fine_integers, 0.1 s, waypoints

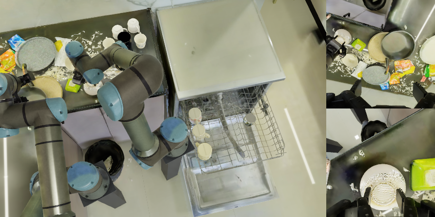R 466 16 60, 0 0 -100, 72 70 0, 45. L 379 266 428, 48 0 -88, 0 100 0, 88. Camera -331 16 1489, 32 -17 -93, -47 -89 0
46619,1551,5980,-12187,-28940,17,4546,37928,26637,42844,29,26407,8,8757

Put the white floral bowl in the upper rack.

46576,1521,5729,-12023,-29017,1,4513,37929,26641,42845,29,26406,10,8760
